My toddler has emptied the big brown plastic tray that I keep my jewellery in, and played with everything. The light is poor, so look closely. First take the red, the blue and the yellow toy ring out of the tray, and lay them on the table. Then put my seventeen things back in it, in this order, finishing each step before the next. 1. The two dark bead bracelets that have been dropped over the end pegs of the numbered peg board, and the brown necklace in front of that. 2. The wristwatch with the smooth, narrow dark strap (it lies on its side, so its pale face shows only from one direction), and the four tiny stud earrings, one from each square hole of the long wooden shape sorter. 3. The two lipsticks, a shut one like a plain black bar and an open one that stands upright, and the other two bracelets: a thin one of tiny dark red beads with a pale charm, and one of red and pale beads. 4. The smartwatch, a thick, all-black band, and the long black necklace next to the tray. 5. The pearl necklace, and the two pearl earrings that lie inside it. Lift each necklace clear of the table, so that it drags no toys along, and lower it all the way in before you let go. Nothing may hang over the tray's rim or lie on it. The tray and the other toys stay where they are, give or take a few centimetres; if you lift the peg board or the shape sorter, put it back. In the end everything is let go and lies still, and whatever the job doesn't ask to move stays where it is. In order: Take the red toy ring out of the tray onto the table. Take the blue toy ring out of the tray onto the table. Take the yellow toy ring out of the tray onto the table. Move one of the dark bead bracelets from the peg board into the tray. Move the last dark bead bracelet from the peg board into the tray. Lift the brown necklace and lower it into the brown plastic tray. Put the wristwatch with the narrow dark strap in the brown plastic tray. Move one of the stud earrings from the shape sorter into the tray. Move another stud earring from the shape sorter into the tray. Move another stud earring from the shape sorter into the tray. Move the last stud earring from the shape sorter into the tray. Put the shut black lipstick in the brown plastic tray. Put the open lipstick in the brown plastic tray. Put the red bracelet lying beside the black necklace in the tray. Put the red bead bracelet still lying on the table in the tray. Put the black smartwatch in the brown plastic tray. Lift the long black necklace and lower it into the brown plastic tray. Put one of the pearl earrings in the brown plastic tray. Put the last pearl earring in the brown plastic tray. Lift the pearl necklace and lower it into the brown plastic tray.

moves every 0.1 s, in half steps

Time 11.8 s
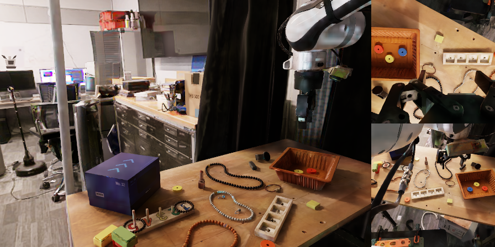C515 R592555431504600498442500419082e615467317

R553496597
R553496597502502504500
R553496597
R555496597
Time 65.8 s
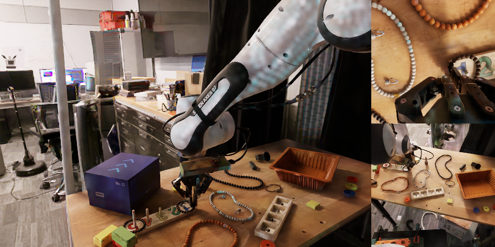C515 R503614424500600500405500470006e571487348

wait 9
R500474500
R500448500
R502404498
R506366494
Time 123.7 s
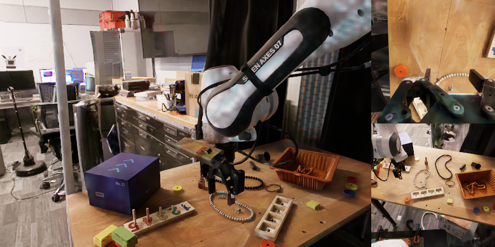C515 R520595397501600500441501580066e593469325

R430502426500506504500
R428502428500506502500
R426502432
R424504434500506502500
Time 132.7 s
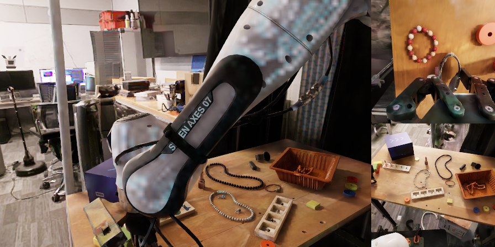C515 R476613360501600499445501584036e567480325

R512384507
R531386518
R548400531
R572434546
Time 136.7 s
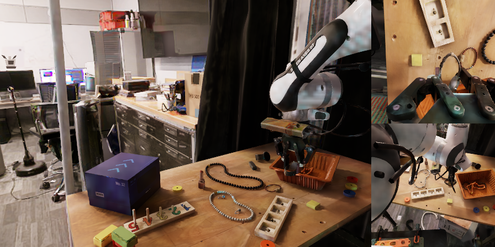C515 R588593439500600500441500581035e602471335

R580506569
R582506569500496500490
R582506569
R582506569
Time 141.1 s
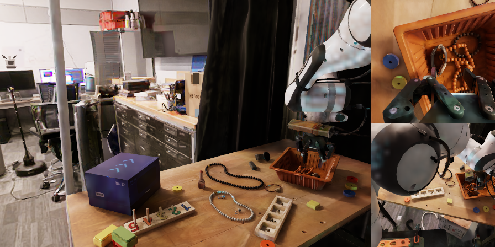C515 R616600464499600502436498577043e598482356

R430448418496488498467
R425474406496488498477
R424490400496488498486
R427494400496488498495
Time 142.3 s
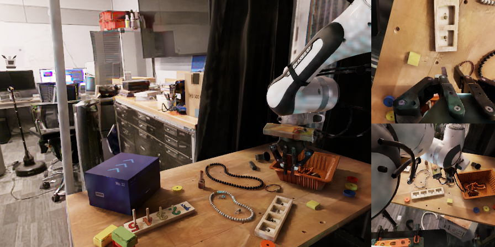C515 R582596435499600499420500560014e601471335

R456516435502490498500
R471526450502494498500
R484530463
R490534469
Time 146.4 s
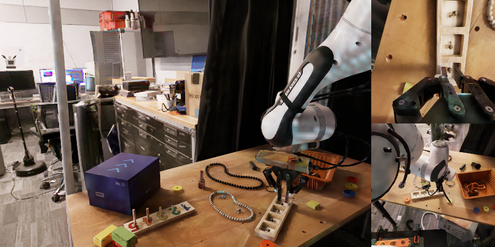C515 R575613425500600500419500559014e596472337

R498524508
R496524508
R498524508
R498522508
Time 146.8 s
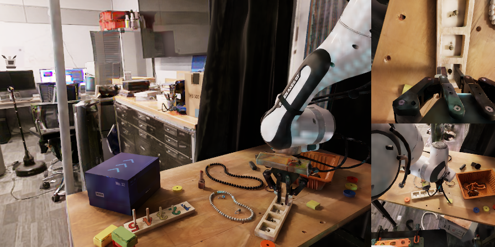C515 R575615425500600500419500559014e595473338

R498520508
R498518508
R498514508
R498514508
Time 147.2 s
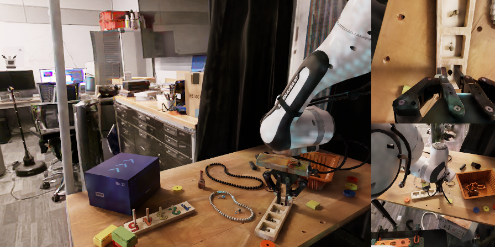C515 R575615425500600500419500559014e595473339

R498512508
R498512508500498500486
R500512508500498500486
R502508508500498500488
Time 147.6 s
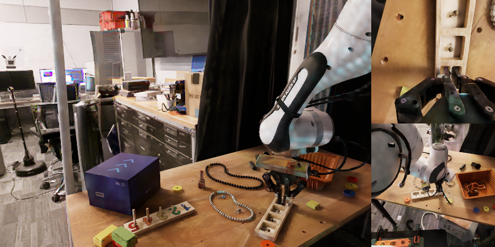C515 R575616425500600500418500558006e594473339

R504506508500500500494
R504506506500500498494
R504506506500500498494
R504506504
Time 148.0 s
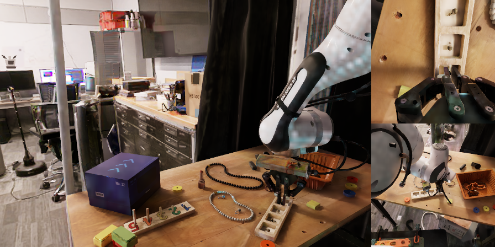C515 R575616425500600500418500558006e594473340

R504506502
R504506500
R504506498
R504506498
R504506498
R504506498
R504506498
R504506498
R504506498
R504506498
R504506498
R504480498
R504454498
R506418502
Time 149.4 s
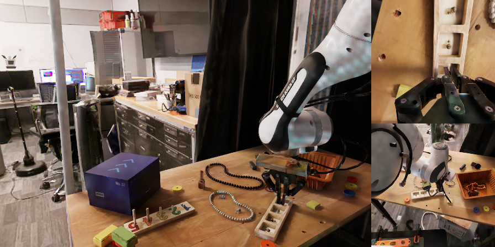C515 R574615426500600501418500557006e595473339

R512384503
R525374513
R539380522
R556410533
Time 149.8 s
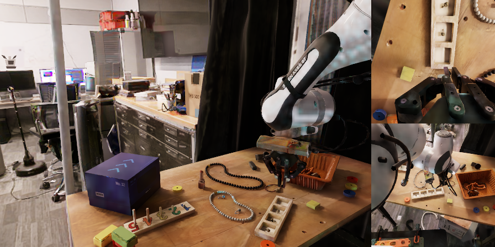C515 R577602431499600501418499557006e600471335

R570440544
R575466552
R575480558
R571488562
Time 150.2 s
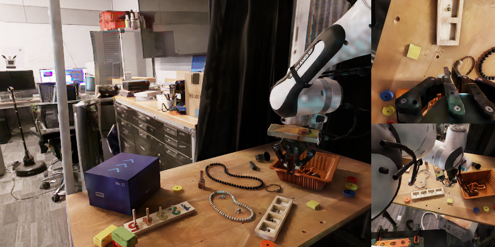C515 R587597440500600502418498558006e601471336

R568492566
R566492568
R566492570
R564498570
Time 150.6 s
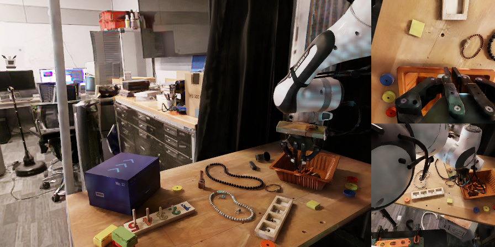C515 R598597450500600502418499558006e599475344

R564506570
R553526559
R541538546
R526538532
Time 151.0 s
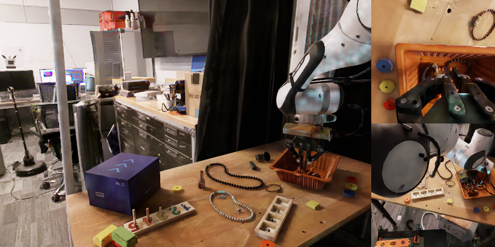C515 R606603458500600501418500558006e597480353

R511536521
R501528514
R497520510
R498514508
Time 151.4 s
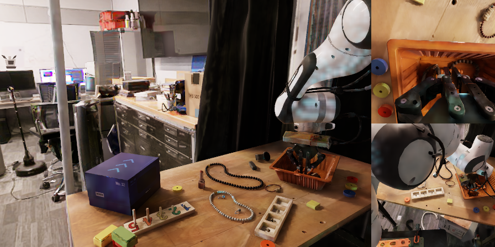C515 R607610459501600499418501557006e595484358

R500504506
R500500506
R498498506
R498498506
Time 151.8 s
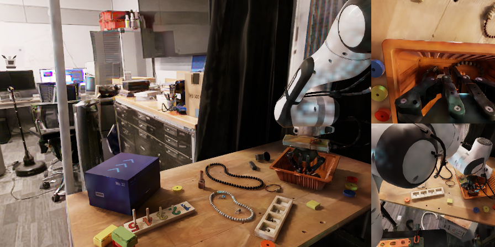C515 R608613460501600499418501557006e595485360

R498500504
R498502504
R498506504
R498506504
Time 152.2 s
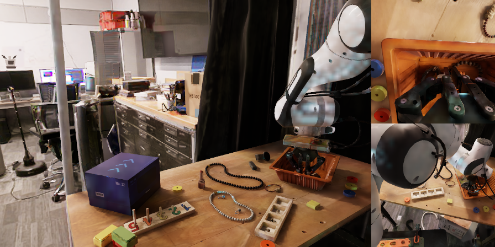C515 R608613460500600499418501557006e595485360

R498504502
R498504502500500500514
R498504502500500500508
R498504502500500500508
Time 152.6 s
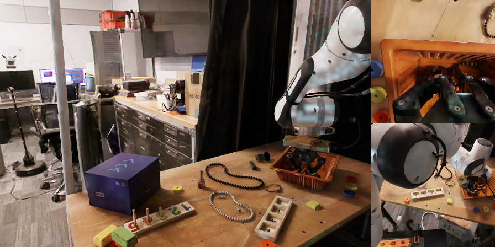C515 R608613460500600499418500557015e595485360

R498500504
hold
hold
hold
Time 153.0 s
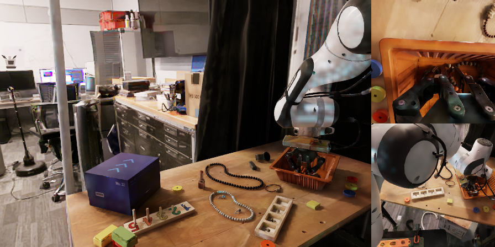C515 R607614460500600499418500557015e595485360

hold
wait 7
R498474500
R498448500
R492418494
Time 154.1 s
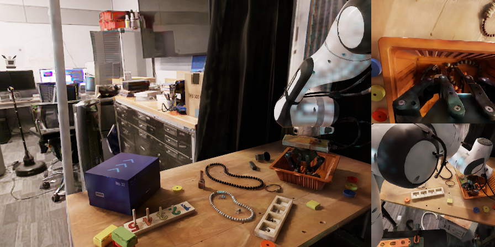C515 R607613461500600500418500557015e595485359

R487388483
R472384456
R458390436
R445418415
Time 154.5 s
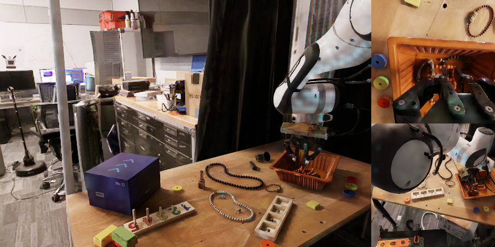C515 R603601460500600501417499556015e596480354

R438446396
R436466388
R438476386
R440478390
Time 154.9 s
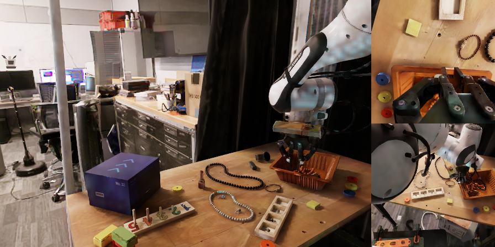C515 R593598449500600499417501556015e598475345

R440478394
R438476396
R436476396
R436476398
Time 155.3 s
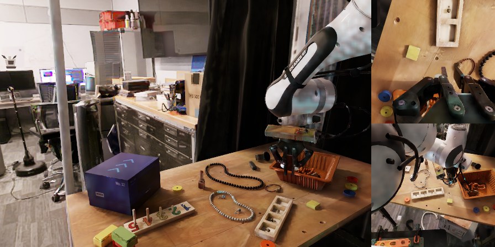C515 R584598437501600498417502556015e600472337

R438478398
R440482398
R439486400
R460486424
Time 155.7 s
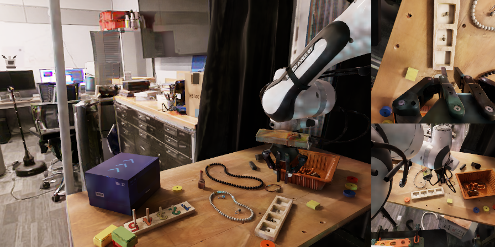C515 R574598426501600498417501556015e602469331

R468500434
R477512443
R479520447
R484512455
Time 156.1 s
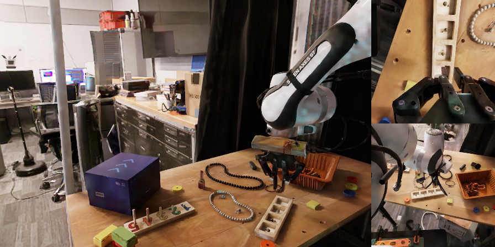C515 R569601420500600498418501557015e603469329

R490512465
R493512476
R497514480
R497516482
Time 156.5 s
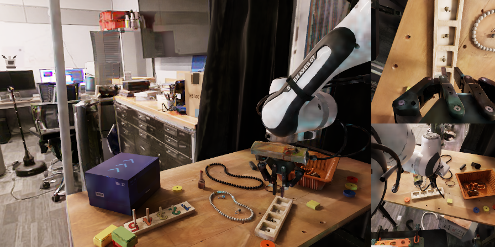C515 R569604418500600499417500556015e602469329

R495516482
R493514484
R493514484
R493508486
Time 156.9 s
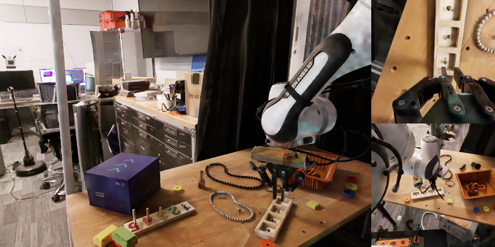C515 R569607417501600499417501556015e601469330

R493504486
R493502486
R491498485
R491496485
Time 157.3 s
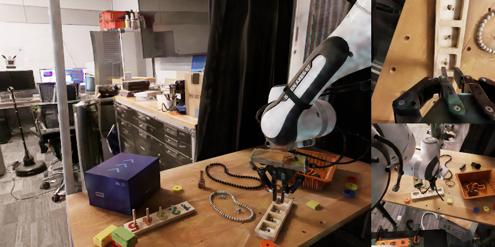C515 R569609417501600499417501556015e600470331

R491494485
R493492486
R493492486
R495492486
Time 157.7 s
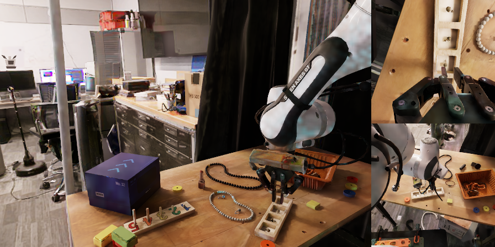C515 R568609417501600499418501557015e600470331

R497492488
R500490492
R504492496
R504494498
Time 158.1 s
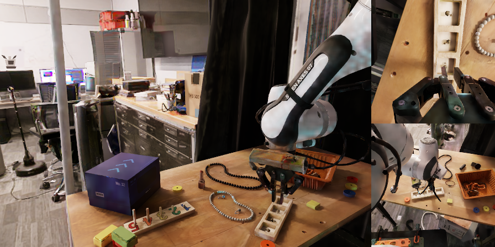C515 R567608415500600500418500558015e601469330

R504498498
R502500500
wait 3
R500516502
R500528502
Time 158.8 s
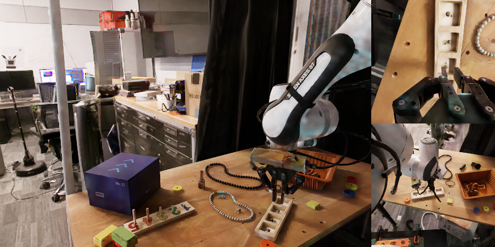C515 R568608415500600500418500558015e601469329

R500528502
R500534504
R500534504
R498528506
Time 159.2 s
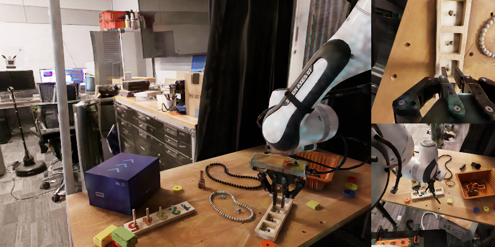C515 R568611415501600500419501558015e600470331

R498526506
R496526506
R496522506
R496522504
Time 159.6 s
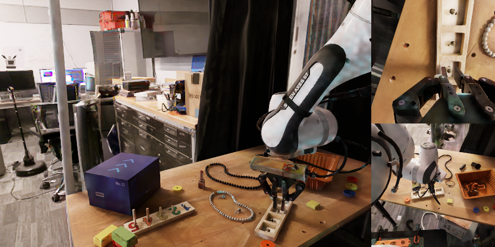C515 R568613415501600500419501558015e598470333

R496522504
R494522504
R494522504
R494520504
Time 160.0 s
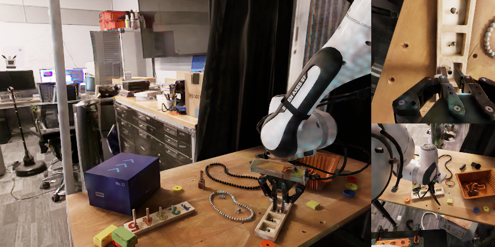C515 R568615415501600500419501558015e597471334

R494518504
R494514504
R494512504
R496510504
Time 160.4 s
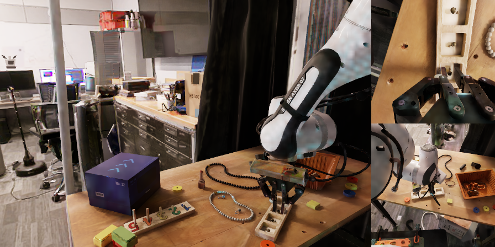C515 R568616415501600500419501558015e596471334

R496510504
R496510504500500500485
R498508504500500500485
R500504504500500500488
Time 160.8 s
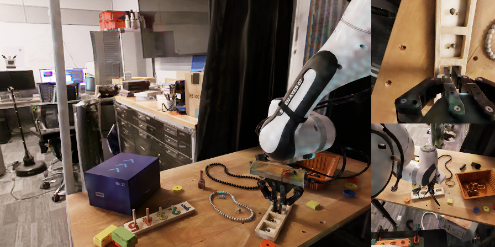C515 R568617415500600500418500558007e596471335

R500502504500500500494
R502502504500500500493
R502502504500502500494
R502502504
R502502504
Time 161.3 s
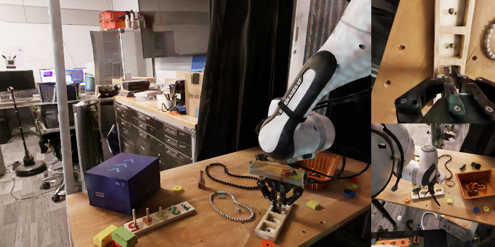C515 R567617415500600500419500558007e596471335

hold
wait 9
R502476498
R502450498
R506414502
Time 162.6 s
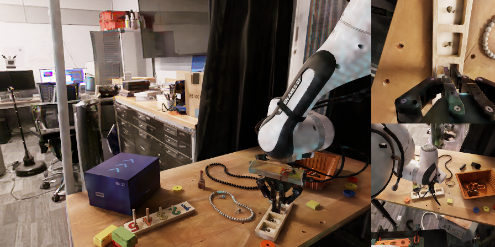C515 R567616416500600500418500558007e596471334

R510380503
R525372517
R538380528
R554412543
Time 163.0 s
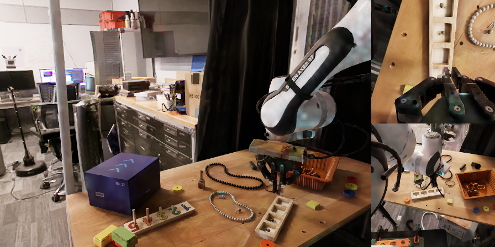C515 R569601421499600501419499558007e602469329

R563442552
R569468560
R566482566
R564490572
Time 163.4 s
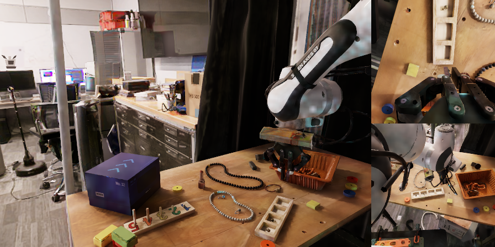C515 R579596430499600502419498559007e603469331

R560494573
R558494577
R558492577
R558492579
